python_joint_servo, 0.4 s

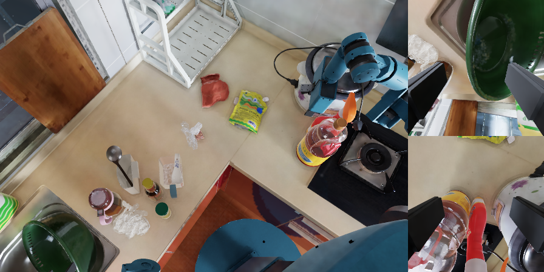R joints 145 -61 46 111 66 -123 -158, 394 -415 230, 1 -1 -100, 64 -77 1, 72. L joints -116 -101 42 -117 -7 121 -126, 410 512 125, 43 -30 -85, 28 94 -19, 64. Camera 207 139 1074, 32 -22 -92, -56 -83 0
right.servo_j([2.531, -1.061, 0.809, 1.934, 1.152, -2.151, -2.765])
right.gripper.move(0.072)
left.servo_j([-2.021, -1.760, 0.738, -2.048, -0.114, 2.120, -2.198])
left.gripper.move(0.064)

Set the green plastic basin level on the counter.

right.servo_j([2.524, -1.056, 0.809, 1.938, 1.148, -2.147, -2.765])
left.servo_j([-1.835, -1.783, 0.924, -1.938, -0.215, 1.835, -2.351])
left.gripper.move(0.065)
